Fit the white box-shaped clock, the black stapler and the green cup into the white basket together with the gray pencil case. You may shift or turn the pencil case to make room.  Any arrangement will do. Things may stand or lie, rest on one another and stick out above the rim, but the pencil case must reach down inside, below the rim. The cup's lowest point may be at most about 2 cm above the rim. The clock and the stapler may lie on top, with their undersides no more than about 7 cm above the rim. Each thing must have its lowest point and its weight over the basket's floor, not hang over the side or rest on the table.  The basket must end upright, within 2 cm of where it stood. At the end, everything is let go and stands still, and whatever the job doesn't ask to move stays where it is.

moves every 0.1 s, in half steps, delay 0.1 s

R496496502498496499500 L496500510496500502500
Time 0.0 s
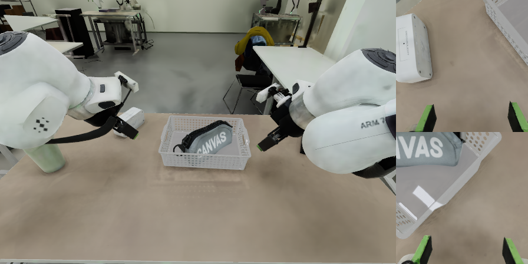C538 R557598360482587546579485560082e602482242 L444594366519585548583512446082e398482243

R492490502498492499500 L493502519493498503500
R480484506494480498500 L485502543487496506500
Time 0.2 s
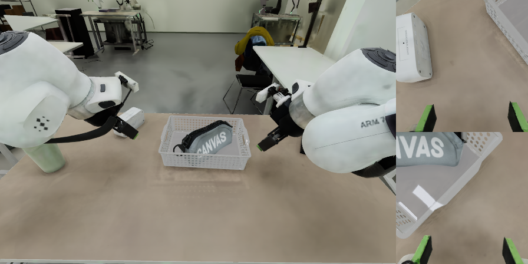C538 R556597361482587545578485561082e602482242 L444594366518586547583512446082e398482244

R471480508492472497500 L481504559480496509500
R464478512489466495500 L478502569475494510500
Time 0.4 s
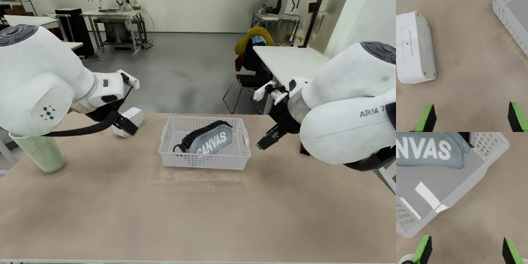C538 R554596361479588542572485567082e603482242 L442594370515589543584511447082e399483248

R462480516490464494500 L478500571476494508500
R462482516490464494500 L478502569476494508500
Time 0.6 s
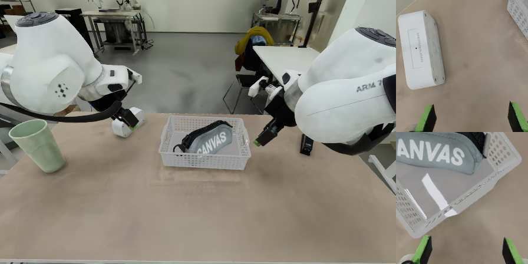C538 R550593362476590536563486577082e604482244 L440594377511593535585509448082e401483255

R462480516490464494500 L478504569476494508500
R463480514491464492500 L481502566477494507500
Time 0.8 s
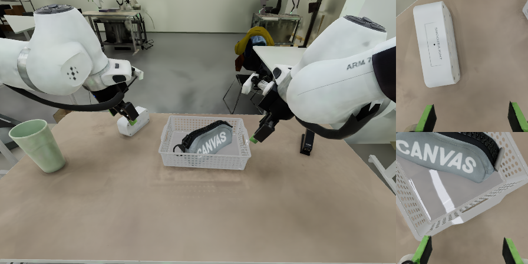C538 R546591364474592530552487585082e603482247 L437595384508596527586508449082e403485263

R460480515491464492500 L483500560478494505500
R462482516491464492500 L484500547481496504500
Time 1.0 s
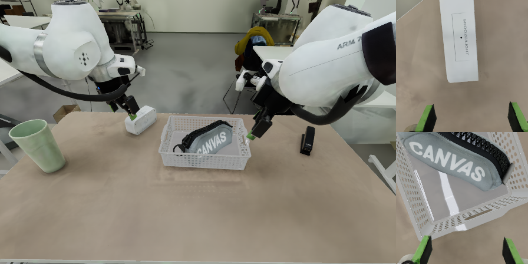C538 R543589365474594524539488591082e601482250 L435595390505598520587506451082e405487271

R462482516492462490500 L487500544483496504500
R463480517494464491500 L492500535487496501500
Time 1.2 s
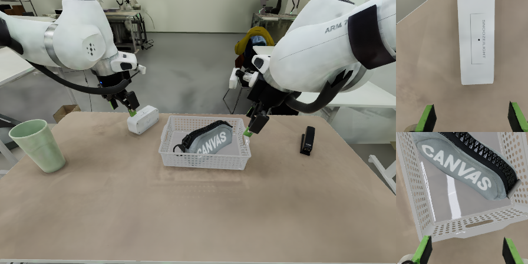C538 R539587366474595517526490596082e599483253 L433596395503599513588504452082e407490277

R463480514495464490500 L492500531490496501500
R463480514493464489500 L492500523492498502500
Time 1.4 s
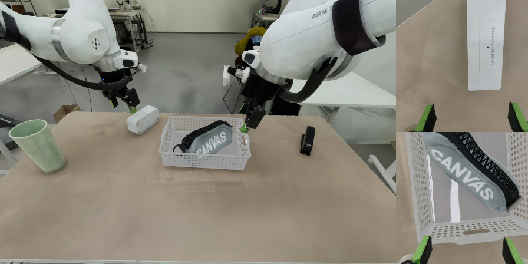C538 R535585368475596512513491599082e597484257 L432596398502600509588503453082e408492281

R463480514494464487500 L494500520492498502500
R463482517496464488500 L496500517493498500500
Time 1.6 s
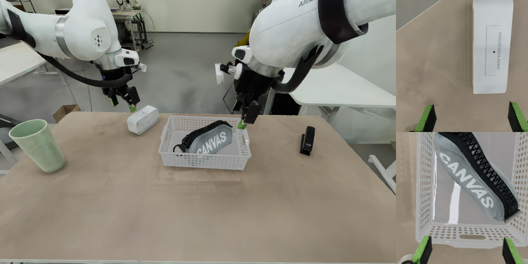C538 R531583369478597507499492600082e594485260 L432596400501600506589502454082e409494284

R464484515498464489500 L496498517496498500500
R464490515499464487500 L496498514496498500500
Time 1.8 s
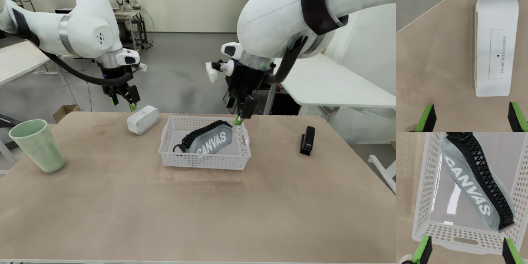C538 R527582370481598504485494599082e591486264 L431596402501600504589501454082e409496287

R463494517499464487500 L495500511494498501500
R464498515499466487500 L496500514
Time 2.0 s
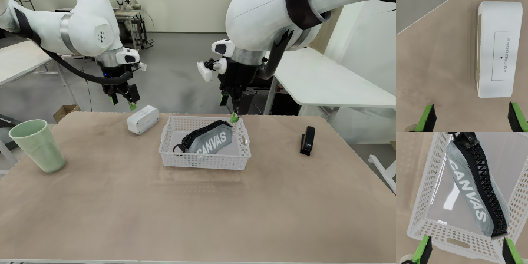C538 R523581372485599501472495596082e587488267 L431596403501600503589501455082e409497288

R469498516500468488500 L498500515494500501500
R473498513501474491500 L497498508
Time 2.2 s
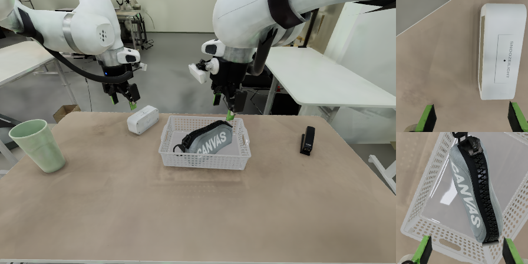C538 R519581373489599499460497591082e584489271 L430596404500600501589500455082e410498290

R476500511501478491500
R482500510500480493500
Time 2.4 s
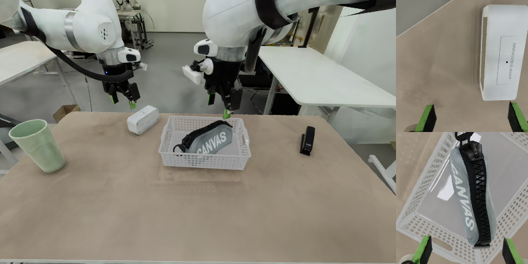C538 R516581374493600499451497587082e582491273 L430596405500600499589500455082e410499291

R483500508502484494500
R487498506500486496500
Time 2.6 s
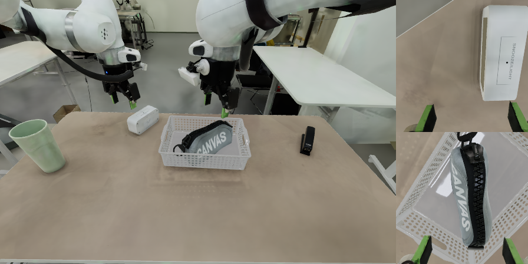C538 R515581375495600499446498584082e580492275 L430596405500600499589500455082e410499292

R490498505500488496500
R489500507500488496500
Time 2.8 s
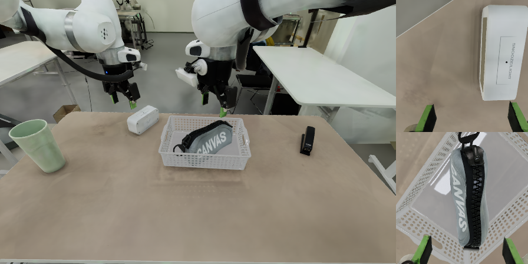C538 R513581375496600499442499581082e579493275 L430596405500600499589500455082e410499291

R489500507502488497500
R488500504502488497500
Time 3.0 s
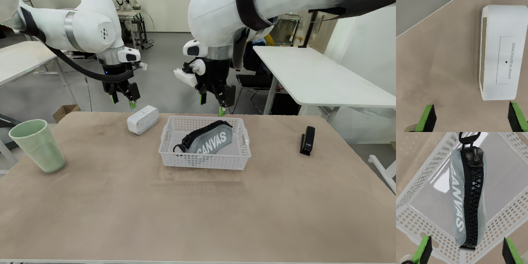C538 R512581376498600499438499579082e578494276 L430596405500600499589500455082e410499291

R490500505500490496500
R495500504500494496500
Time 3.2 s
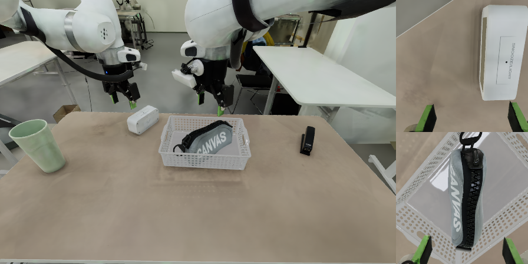C538 R511580376499600500435499576082e577494277 L430596405500600500589500455082e410499291

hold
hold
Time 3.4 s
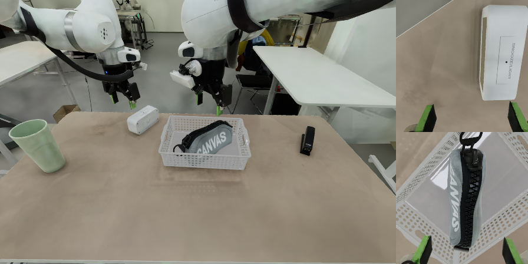C538 R510581377500600500434500575082e577495278 L430596405500600500589500455082e410499291

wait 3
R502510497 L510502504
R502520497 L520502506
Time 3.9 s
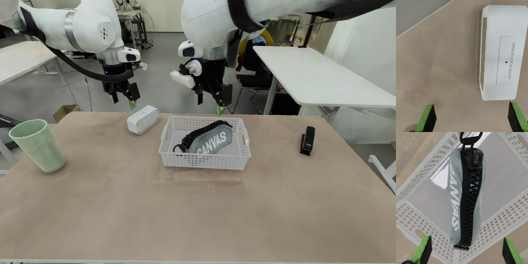C538 R510581377500600500434500575082e577495278 L430596405500600500589500455082e410499291

R502542494 L544506513500504500500
R503556492502502501500 L556508519500508500500
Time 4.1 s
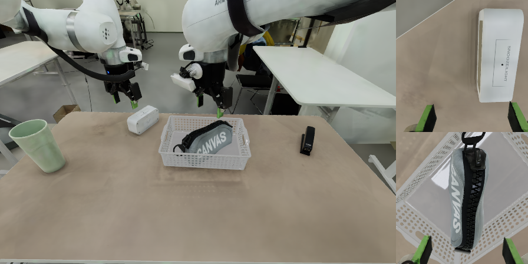C538 R511583376500600499434501575082e577495277 L433596406500600500589500454082e411500292

R502564494 L556512519500508500500
R499562497 L548512518499506502500
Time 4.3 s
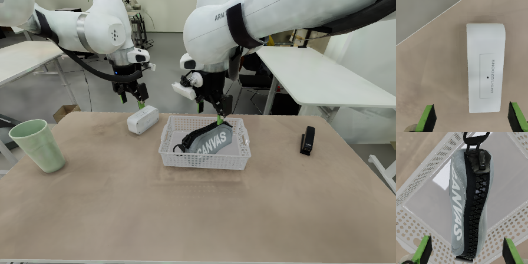C538 R511589375500600500434500575082e576495278 L439597408501600500588500452082e412501294

R497550501 L529520511
R498544503 L516528508
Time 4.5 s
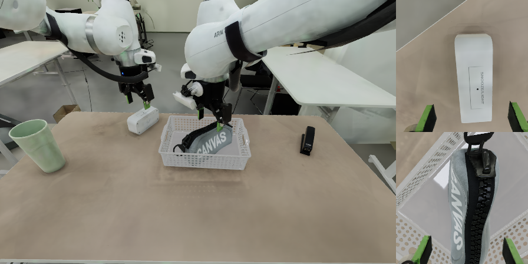C538 R511595375500600500434500575082e576496278 L444599409501600500587499450082e414503296

R498534503 L502532504
R498530503 L500528504
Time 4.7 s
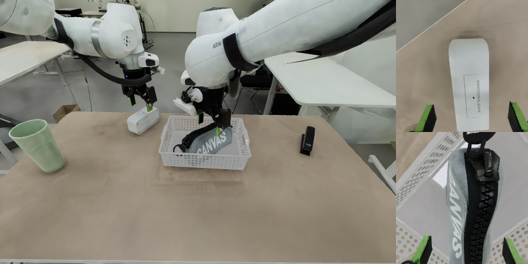C538 R511600375500600500434500575082e575496279 L445602409500600499587500450082e415505297

R497524501 L499524502
R499520502 L501522503
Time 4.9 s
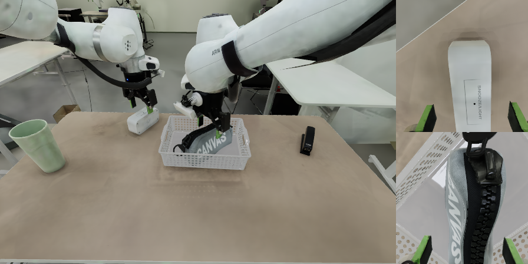C538 R511602375500600500434500575082e575497280 L445604409500600500587500450082e415506298

R499518502 L502518501
R498516503 L502516501
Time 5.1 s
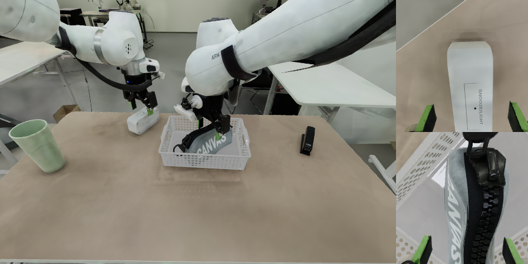C538 R512604375500600500434500575082e574497280 L445606409500600500587500450082e415506298

R496516502 L502514501
R496514502 L501514503
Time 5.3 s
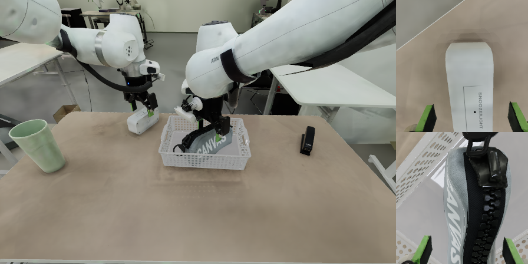C538 R511606375500600500434500575082e574498281 L445608409500600500587500450082e415506299

R497514501 L501516503
R499514502 L501514503
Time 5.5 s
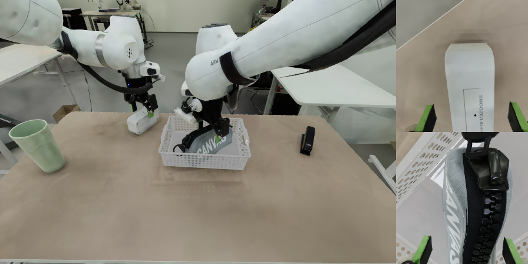C538 R511607375500600500434500575082e574498281 L445609409500600500587500450082e416507299

R499510502 L502510501
R498504503
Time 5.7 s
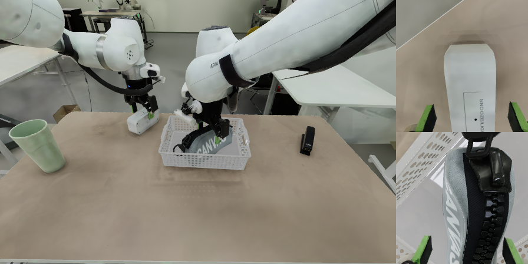C538 R511608375500600500434500575082e574498281 L445610409500600500587500450082e416507299

hold
hold
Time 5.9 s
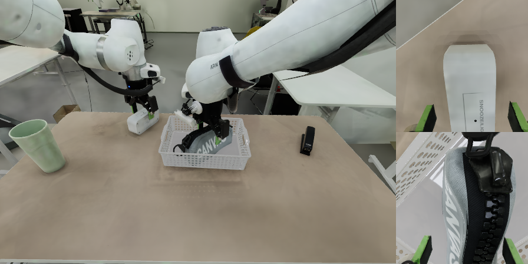C538 R511608375500600500434500575082e574498281 L445610409500600500587500450082e416507299

hold
hold
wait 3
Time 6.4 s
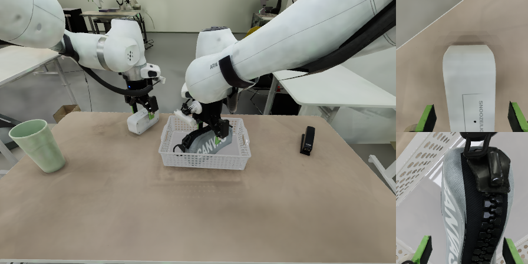C538 R511608375500600500434500575082e574499282 L445610410500600500587500450082e416507300

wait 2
R500500500500500500460 L498500499500500500460
R500502500500500500460 L498500499500500500460
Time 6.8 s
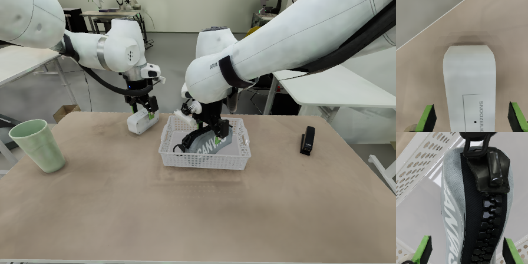C538 R511608375500600500434500575081e574499282 L445610410500600500587500450081e416507300

R500502500500500500460 L500500500500500500460
R501500498500500500460 L500500500500500500460
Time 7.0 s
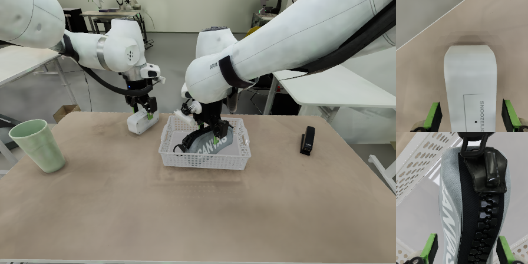C538 R511608375500600500434500575065e574499282 L445610410500600500587500450066e416507300

R501498498500502500460 L500500500500500500460
R501494498500506500460 L498500499500500500460
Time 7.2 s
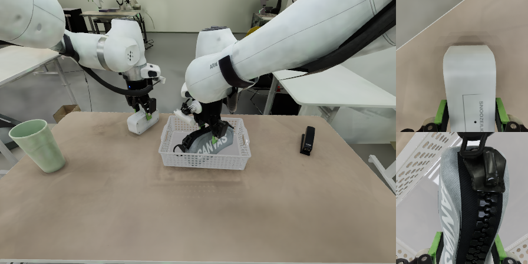C538 R511608375500600500434500576057e574499282 L445610410500600500587500450050e416507300

R503490499500516500460 L500500500500500500460
R503486499498526499460 L500500500500500500460
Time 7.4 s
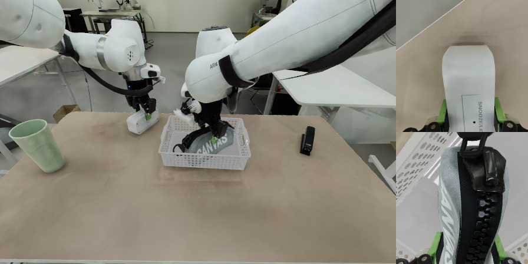C538 R511608375500600500437500578057e574499282 L445610410500600500587500450048e416507300

R502488504500532500490 L500500500500500500460
R500492504500534500490
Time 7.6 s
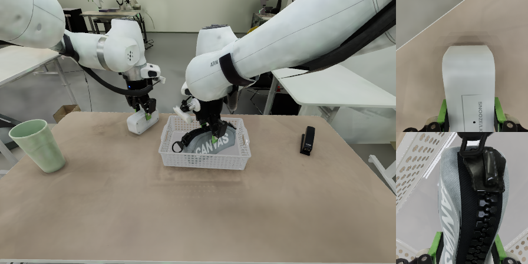C538 R512607376500600500446500584057e574498281 L445610410500600500587500450048e416507300

R500498512500536500490
R501498517499536502490
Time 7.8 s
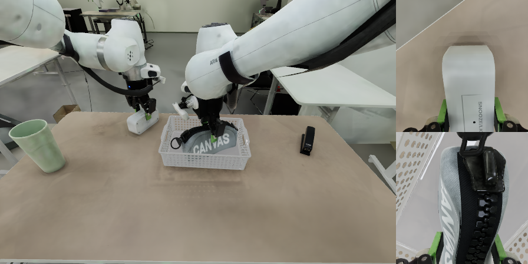C538 R512607376500600500457500590057e573499282 L445610410500600500587500450048e416507300

R500496522499534502490
R500496519500532500490
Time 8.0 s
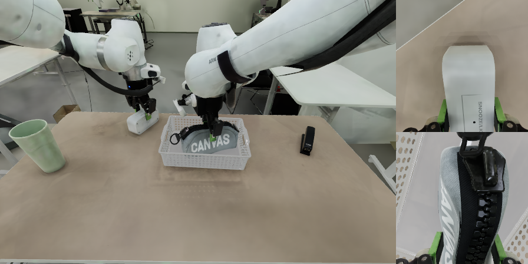C538 R512607378500600500470500595057e573500283 L445610410500600500587500450048e416507300

R499498516500528500490
R498498515500524500490
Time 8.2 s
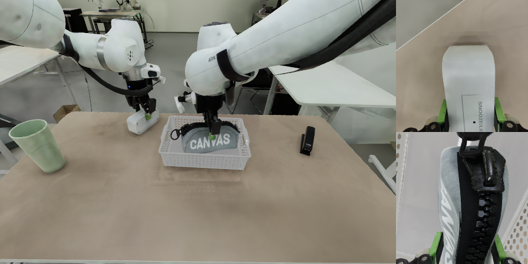C538 R512607380500600500481500598057e572500283 L445610410500600500587500450048e416507300

R500498514499520502490
R500498512500516500490
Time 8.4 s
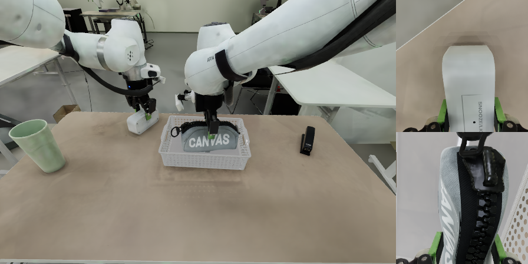C538 R513607382500600500489500599057e571501284 L445610410500600500587500450048e416507300

R498502511500514500490
R499504509500516500490
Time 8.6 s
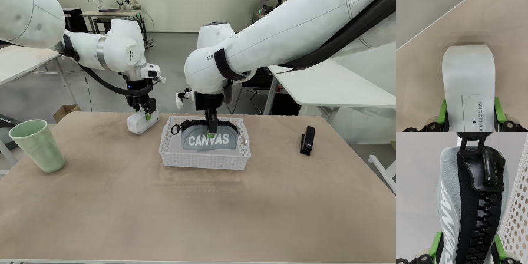C538 R513607383500600500495500600057e571502285 L445610410500600500587500450048e416507300

R499504509500516500490
R499502509499516502490
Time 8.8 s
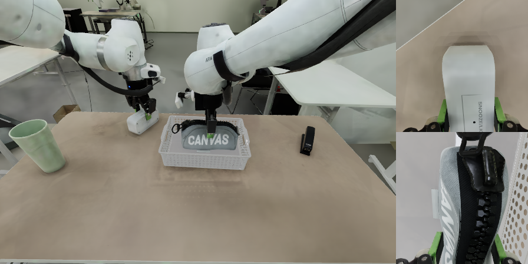C538 R513608384500600501501499600057e570503286 L445610410500600500587500450048e416507300

R498502506499510502514
R499502502498504499510
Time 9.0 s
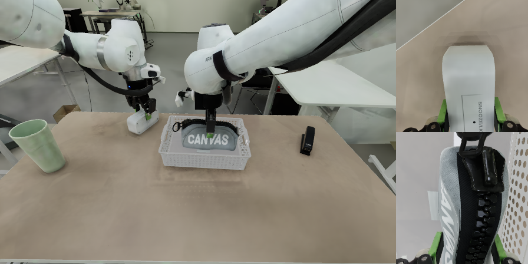C538 R513608385500600500506500600057e570503286 L445610410500600500587500450048e416507300

R498502499500500500510
R500500500500500500505
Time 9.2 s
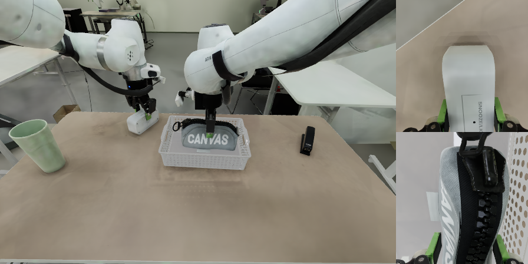C538 R513609385500600500507500600064e570504286 L445610410500600500587500450048e416507300

R501496503
hold
